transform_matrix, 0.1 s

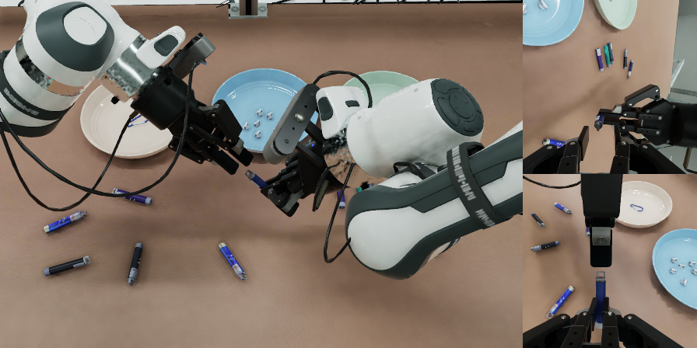R 460 -31 110, 24 53 -81, 90 -43 -2, 12. L 485 21 147, -35 -72 -60, -16 -58 80, 36. Camera -8 -2 854, 55 -1 -83, -1 -100 1
right matrix: 0.360 0.902 0.238 0.460 0.728 -0.431 0.533 -0.031 0.583 -0.019 -0.812 0.110; gripper: 0.012
left matrix: 0.922 -0.156 -0.353 0.485 -0.375 -0.582 -0.722 0.021 -0.093 0.798 -0.595 0.147; gripper: 0.036

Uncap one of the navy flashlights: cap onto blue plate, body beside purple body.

right matrix: 0.338 0.906 0.254 0.462 0.721 -0.423 0.549 -0.032 0.605 -0.003 -0.796 0.117; gripper: 0.000
left matrix: 0.927 -0.141 -0.348 0.484 -0.361 -0.589 -0.723 0.014 -0.102 0.796 -0.597 0.144
